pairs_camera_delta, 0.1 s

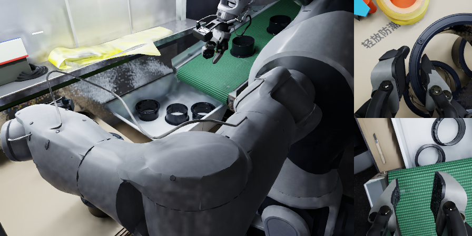R 129 -224 952, -29 83 48, -57 -55 61, 39. L -256 91 668, -10 24 96, 97 -20 15, 12. Camera 746, 0 -81 -59

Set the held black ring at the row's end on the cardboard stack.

R: position x=+20 y=-21 z=+22 rotation rx=+0.6 ry=+4.3 rz=+3.1 grip=+1 | L: position x=-15 y=+19 z=-26 rotation rx=+0.2 ry=-3.1 rz=-2.3 grip=-12
